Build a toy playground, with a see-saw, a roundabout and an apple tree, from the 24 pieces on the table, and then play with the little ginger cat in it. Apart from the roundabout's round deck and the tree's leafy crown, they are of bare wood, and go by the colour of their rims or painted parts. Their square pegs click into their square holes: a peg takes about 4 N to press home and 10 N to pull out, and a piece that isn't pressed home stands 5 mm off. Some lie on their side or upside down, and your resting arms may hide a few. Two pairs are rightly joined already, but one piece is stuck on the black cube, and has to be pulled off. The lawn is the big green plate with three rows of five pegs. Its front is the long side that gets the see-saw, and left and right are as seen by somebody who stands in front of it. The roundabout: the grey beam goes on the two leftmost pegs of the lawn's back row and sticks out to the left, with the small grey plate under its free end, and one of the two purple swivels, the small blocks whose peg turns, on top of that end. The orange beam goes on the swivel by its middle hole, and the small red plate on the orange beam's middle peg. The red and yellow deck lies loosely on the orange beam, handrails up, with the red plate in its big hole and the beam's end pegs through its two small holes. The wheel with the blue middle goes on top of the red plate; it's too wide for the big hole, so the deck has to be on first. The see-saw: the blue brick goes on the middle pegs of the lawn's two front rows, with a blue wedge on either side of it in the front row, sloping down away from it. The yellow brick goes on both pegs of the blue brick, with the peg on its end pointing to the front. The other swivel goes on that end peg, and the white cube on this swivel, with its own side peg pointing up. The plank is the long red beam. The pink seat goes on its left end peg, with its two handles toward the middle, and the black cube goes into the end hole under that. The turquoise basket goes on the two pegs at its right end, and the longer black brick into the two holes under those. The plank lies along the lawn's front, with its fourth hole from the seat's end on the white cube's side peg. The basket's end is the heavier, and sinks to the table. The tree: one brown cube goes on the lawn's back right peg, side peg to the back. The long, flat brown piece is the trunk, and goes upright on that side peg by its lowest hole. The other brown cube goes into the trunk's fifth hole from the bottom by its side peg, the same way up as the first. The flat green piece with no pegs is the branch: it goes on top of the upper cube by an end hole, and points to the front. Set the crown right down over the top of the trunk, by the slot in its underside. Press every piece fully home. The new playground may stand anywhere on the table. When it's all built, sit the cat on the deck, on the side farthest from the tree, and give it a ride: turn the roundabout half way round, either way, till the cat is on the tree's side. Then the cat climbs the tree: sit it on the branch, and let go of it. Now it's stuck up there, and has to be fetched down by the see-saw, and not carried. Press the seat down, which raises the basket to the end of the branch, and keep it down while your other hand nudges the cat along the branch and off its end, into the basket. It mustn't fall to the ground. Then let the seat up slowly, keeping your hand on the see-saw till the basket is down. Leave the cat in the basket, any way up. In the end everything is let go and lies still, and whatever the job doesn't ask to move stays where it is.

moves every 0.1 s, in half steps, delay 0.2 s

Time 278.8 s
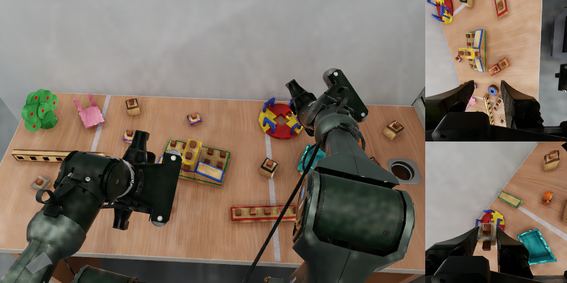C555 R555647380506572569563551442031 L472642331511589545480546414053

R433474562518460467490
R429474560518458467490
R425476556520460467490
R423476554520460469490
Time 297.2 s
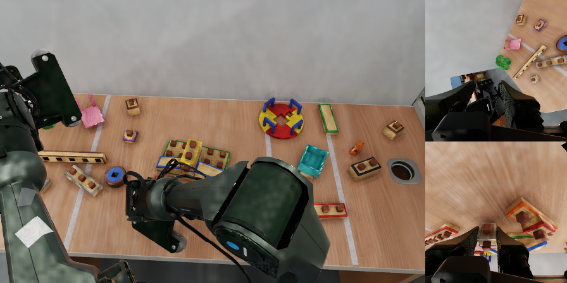C555 R493671334531586541415506553031 L419606353460558571528582449053

R477496511507498510490
R478498509507498510490
R478502509505498512490
R478502509505498512490
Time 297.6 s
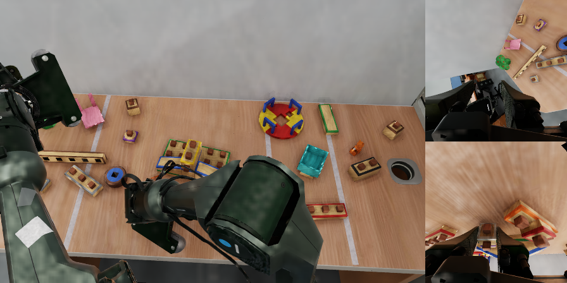C555 R493672335531585541415505553031 L419606353460558571528582449053

R478500507503498510490
R480500507503498510490
R478500507503498510490
R478500507503498510490
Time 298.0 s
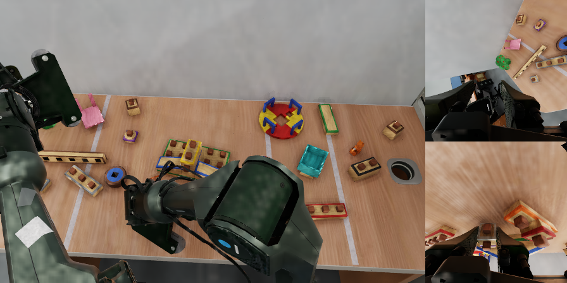C555 R493672335531585542415505553031 L419606353460558571528582449053

R480500507503498510490
R478500507503498510490
R478500507503498510490
R480500507503498510490
R480500507503498510490
R478500507503498510490
R480500507503498510490
R480500507503498510490
R478500507503498510490
R488500505503498510490
R496500504503498510490
R496500504503498510523
R494500504503498510523
R494498504502500508520
R488494507503500510500
R486494507503500510500
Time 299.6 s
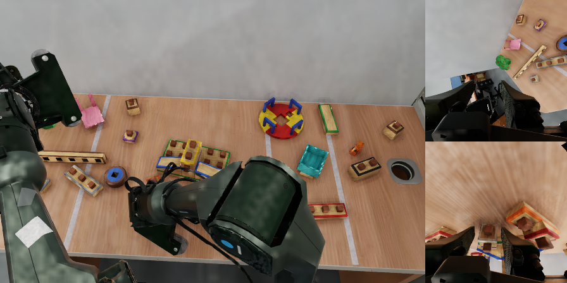C555 R493673335530585543415504552052 L419606353460558571528582449053

R486494507503500510500
R488494505502500508500
R490494505502500506500
R490494503
